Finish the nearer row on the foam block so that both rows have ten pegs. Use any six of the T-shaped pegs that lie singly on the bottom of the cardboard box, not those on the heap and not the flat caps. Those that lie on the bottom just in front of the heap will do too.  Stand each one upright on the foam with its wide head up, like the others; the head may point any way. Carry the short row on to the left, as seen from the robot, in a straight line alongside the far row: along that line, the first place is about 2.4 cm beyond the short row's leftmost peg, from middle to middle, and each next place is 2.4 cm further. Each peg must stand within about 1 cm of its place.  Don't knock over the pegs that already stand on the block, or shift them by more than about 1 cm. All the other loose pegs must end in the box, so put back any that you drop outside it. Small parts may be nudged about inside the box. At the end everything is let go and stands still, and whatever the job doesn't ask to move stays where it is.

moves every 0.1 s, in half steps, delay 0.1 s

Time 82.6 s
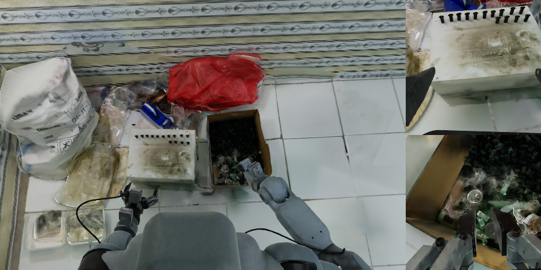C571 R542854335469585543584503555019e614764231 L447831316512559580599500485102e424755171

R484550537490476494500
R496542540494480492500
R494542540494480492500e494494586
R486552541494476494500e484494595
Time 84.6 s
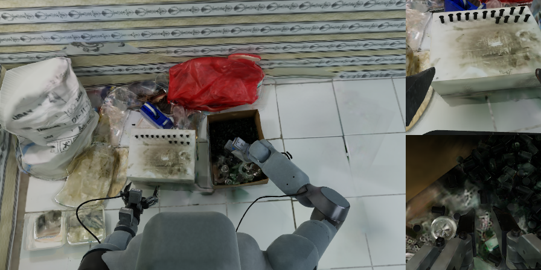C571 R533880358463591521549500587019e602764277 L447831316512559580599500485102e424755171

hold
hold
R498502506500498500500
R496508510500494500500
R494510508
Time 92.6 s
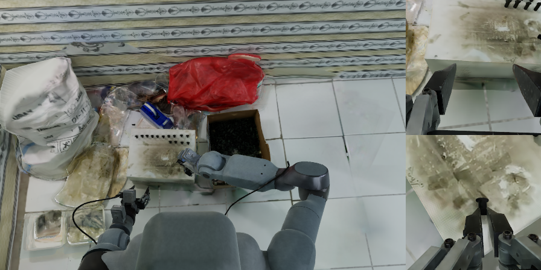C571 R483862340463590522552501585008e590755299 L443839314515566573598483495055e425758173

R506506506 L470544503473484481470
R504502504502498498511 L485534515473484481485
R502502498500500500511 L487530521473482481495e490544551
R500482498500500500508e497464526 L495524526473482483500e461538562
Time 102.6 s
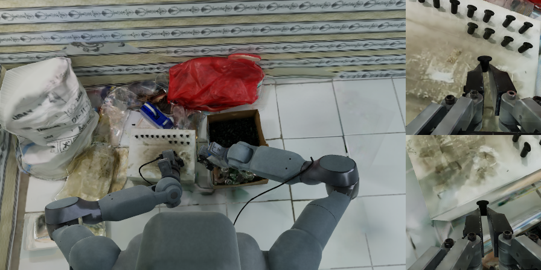C571 R499855343452586517539504592008e604739299 L474855355499572569596482519008e396767271

R443512485500512494500 L467516526527518515500e493502482
R464508492500508498500 L477514513515510511500e495504484
R474506493500506498500e471496523 L477512513512508509500
R480508497500506494500e467488530 L483500523516512507500
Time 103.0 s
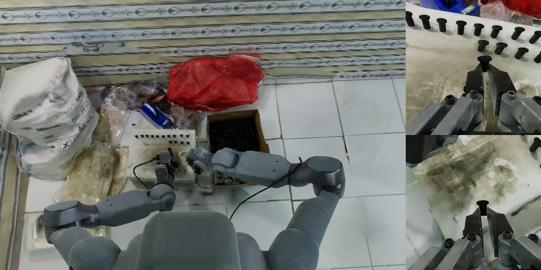C571 R490857341457588520547503588008e598745301 L469857359501560580599489507008e394767269

R474504499502504494500 L477506517514510509500
R486504501 L479504513510506508500
R490504498500502496500e479488519 L488502511510508506500
R492504498498502496500e475480527 L488498511512508505500
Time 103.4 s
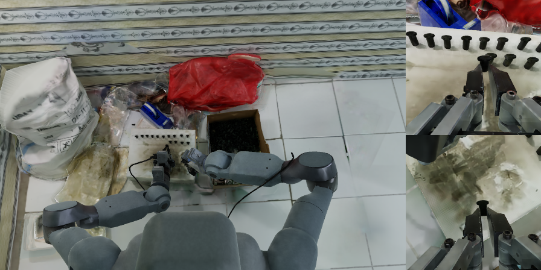C571 R487858340460589521550501587008e593745304 L465857363504552585600494499008e394767269

R490500504500502496500 L484502509510508508500
R494502506 L488502507510508508500
R492502502500502496500 L488500507510508506500
R492502500e477480523 L490502506508506504500
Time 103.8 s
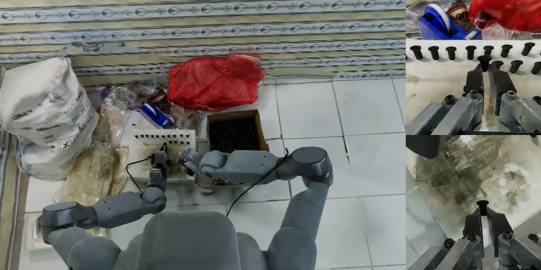C571 R485859340463590521551501586008e589743308 L463856365507545589600498493008e393766269

R494500500e483478521 L492504502
R502498508
R504498506 L504500498
R502498504 L504500498
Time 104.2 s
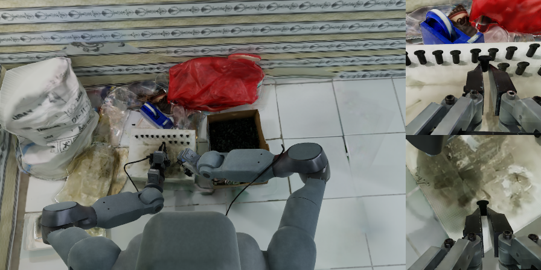C571 R484859339463591521551501586008e586741310 L462856366508542590600500491008e393766269

R502498504
R502498504
hold
hold
hold
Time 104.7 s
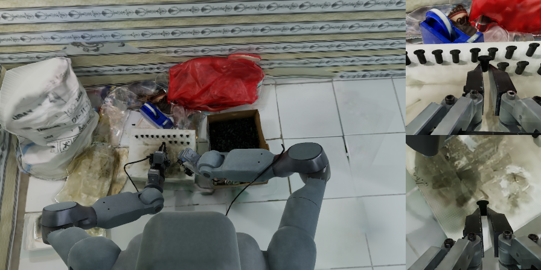C571 R484859340463591521551500586008e586741310 L462856366508542590600500491008e393766269

hold
R500508500 L503516512
R500518500 L503534524
R500522498 L495536520
R500520496e482494511 L487526515
R500514498e483488515 L490518506
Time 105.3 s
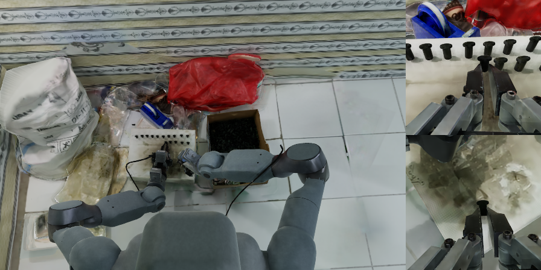C571 R484862340463590522551500586008e585741310 L464862368509542590600499490008e397769270

R502508502 L492514504
R502504502502500498511 L492508502500498502511e503508488
R498502500502500500511 L492502502500498502511e501506488
R498500498500500500508 L494502502498498500508
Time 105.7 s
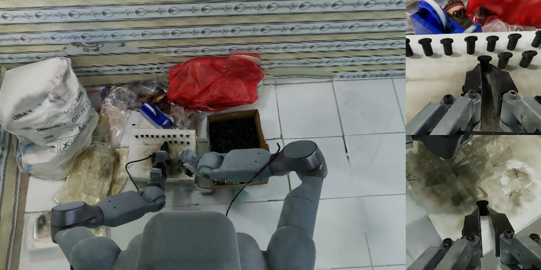C571 R484863340464591522551499586013e583740312 L463863369509542590600500490013e398770269

R498502496 L494502502
R500502496 L496502500
L494502500
L496502500
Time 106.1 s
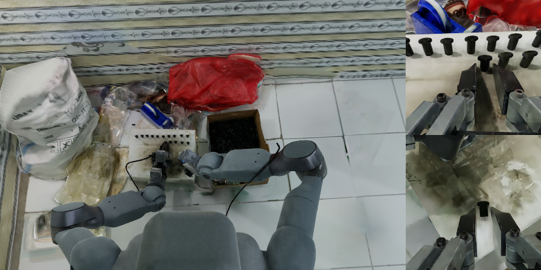C571 R484863340464591522551499586018e584740312 L463864369508543590600500491018e398770268

R502482498 L495490488
R502464498 L493480476
R510456504500502502500 L509480472488492493500
R518460507500506502500e522462507 L527486471475484485500
R534470508500508502500e526462503 L543480476473480481500
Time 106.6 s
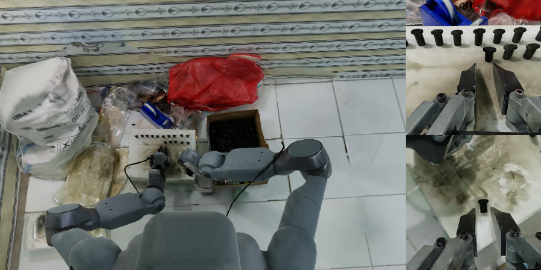C571 R486857339464591522553500585018e587737312 L462863364505549587600498496018e395769267

R539472510500508502500 L543482480473480483500
R549480510498510502500 L545486482473482483500
R547480510500510502500 L545486484473482481500e518514497
R551482512500512502500 L537488484473480481500e518514495
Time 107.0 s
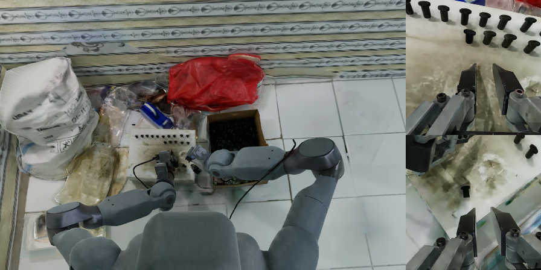C571 R494853341464590524558502581018e594731310 L469862358499567575598487512018e397769268

R551484510500512502500 L533490482473480481500
R553488514500514502500 L531488487473482483500
R553492514500514502500 L528484491473482483500
R555496513500514502500e531484483 L526480495473482483500
